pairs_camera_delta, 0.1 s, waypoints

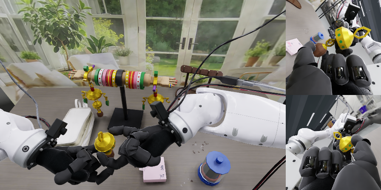R -82 107 350, -96 -24 17, 30 -74 60, 43, tips -26 -124 209, -13 -173 204, -10 -117 108, 4 -115 106, 15 -113 97. L -92 156 402, 72 -12 69, 61 58 -54, 32, tips -19 137 199, -6 165 187, -8 129 111, 4 125 96, 20 119 86. Camera 690, -1 -73 -68

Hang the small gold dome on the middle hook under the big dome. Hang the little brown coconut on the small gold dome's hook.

R: position x=+0 y=+0 z=+0 rotation rx=-0.4 ry=-0.1 rz=+0.3 grip=-9 thumb thumb_x=-1 thumb_y=+1 thumb_z=+0 index index_x=+0 index_y=+0 index_z=+0 middle middle_x=+0 middle_y=+0 middle_z=+0 little little_x=+0 little_y=+0 little_z=+0 | L: position x=+1 y=+1 z=+2 rotation rx=+0.0 ry=-0.1 rz=+0.1 grip=-9 thumb thumb_x=-1 thumb_y=+0 thumb_z=+0 index index_x=+0 index_y=+1 index_z=+0 middle middle_x=+0 middle_y=+0 middle_z=+0 ring ring_x=+0 ring_y=+0 ring_z=+0 little little_x=+0 little_y=+0 little_z=+0
